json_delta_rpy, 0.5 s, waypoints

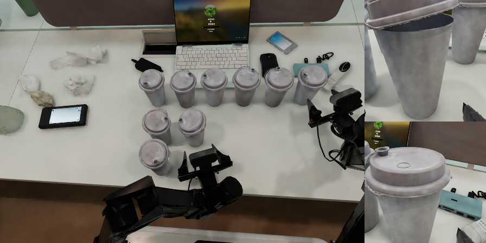R 507 -338 99, 90 42 -10, 42 -91 -2, 87. L 320 51 70, 94 31 -15, 32 -95 -2, 87. Camera -14 -17 930, 45 14 -88, 8 -99 -11

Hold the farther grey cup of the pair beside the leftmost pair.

{"right": {"position": {"x": -1.3, "y": -0.5, "z": 2.4}, "rotation": {"roll": -0.3, "pitch": -0.3, "yaw": 0.2}}, "left": {"grip": 1.00}}
